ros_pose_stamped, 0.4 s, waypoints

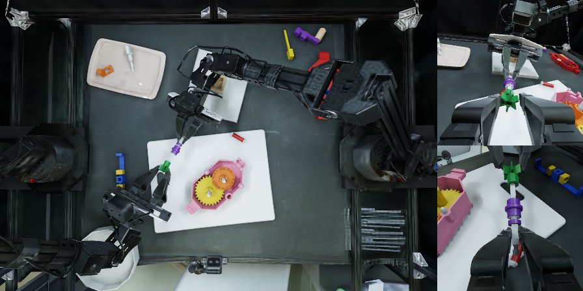R 52 87 67, -84 43 -33, 47 88 -4, 7. L -35 134 101, 85 -44 -29, -39 -89 24, 23. Camera 15 -8 701, 3 -1 -100, 0 -100 1
right_pose: {position: {x: 0.0515, y: 0.0872, z: 0.0671}, orientation: {x: -0.207, y: -0.789, z: -0.122, w: 0.565}}
right_gripper: {position: 0.0065}
left_pose: {position: {x: -0.0355, y: 0.1343, z: 0.1007}, orientation: {x: 0.797, y: -0.092, z: 0.557, w: 0.215}}
left_gripper: {position: 0.0233}

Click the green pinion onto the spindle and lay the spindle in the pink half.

right_pose: {position: {x: 0.0506, y: 0.0871, z: 0.0671}, orientation: {x: -0.206, y: -0.789, z: -0.122, w: 0.565}}
right_gripper: {position: 0.0000}
left_pose: {position: {x: -0.0278, y: 0.1293, z: 0.1005}, orientation: {x: 0.801, y: -0.090, z: 0.554, w: 0.208}}
left_gripper: {position: 0.0000}
